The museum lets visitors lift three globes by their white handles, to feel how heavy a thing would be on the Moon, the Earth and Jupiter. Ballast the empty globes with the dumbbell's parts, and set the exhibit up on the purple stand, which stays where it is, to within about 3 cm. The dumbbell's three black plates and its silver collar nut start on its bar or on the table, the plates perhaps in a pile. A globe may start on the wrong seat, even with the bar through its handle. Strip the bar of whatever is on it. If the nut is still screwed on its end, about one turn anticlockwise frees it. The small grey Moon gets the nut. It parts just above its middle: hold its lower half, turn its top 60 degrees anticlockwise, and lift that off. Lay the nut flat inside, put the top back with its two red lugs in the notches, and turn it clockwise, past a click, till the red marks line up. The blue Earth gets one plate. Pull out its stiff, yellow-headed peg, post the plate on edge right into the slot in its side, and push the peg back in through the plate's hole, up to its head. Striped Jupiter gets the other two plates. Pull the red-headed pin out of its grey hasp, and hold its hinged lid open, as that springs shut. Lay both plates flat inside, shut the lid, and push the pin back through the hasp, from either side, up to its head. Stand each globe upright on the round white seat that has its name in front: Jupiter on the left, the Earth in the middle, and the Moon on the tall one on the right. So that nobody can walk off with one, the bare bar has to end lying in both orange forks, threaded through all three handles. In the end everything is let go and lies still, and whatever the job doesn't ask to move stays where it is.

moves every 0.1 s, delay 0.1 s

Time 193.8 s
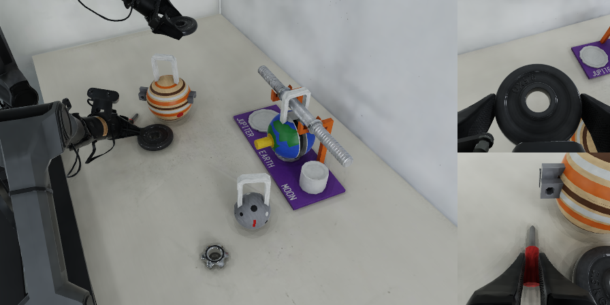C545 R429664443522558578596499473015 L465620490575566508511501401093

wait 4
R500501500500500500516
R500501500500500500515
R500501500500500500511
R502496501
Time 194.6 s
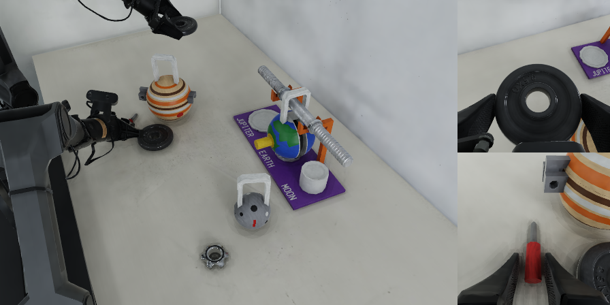C545 R429666443522559578596499473029 L465620490575566508511501401093

R503494502
R503494502
R501484495
R499474487
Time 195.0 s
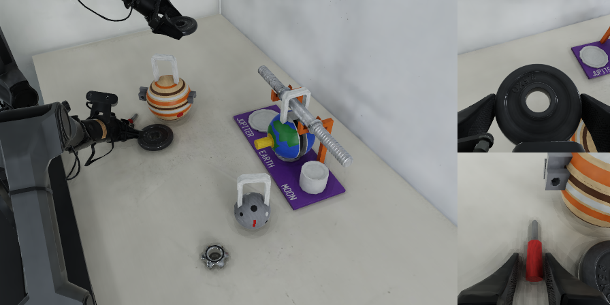C545 R428666442522559577596499474029 L465620490575566508511501401093

R512461492506501499500
R523452500510502497500
R534448508514502496500
R543445511516503495500
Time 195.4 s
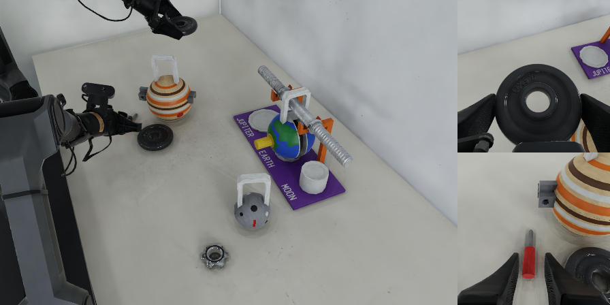C545 R432653441522554582597499475029 L465620490575566508511501401093

R546445512517502495500
R546445511517502495500
R545446510517501495540
R545446510518501495540
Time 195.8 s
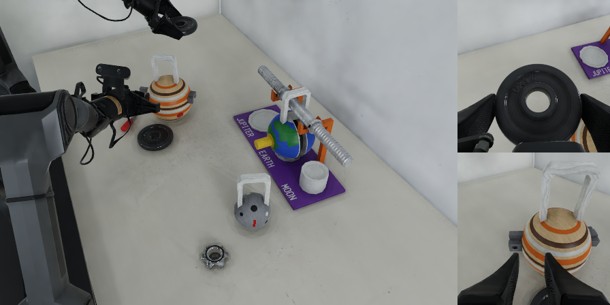C545 R444640444524540588596499474037 L465620490575566508511501401093

R531461507513501496540
R517477504508501498526
R507488501504501499513
R502491501
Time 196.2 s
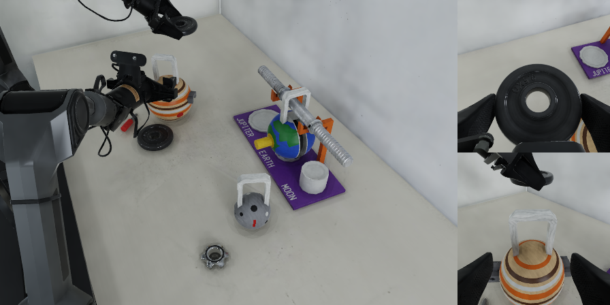C545 R454630446526530592596499473089 L465620490575566508511501401093

R502492501
R502492501
R503492500
R502493500
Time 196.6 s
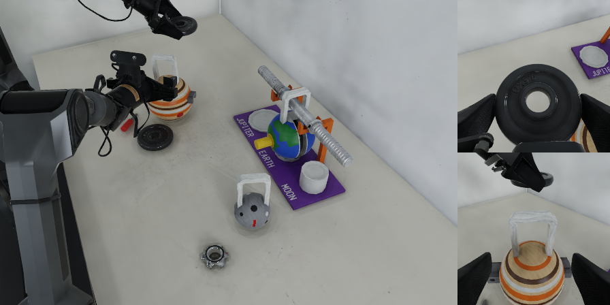C545 R454629446526529592596499473089 L465620490575566508511501401093

R501496500
hold
hold
hold
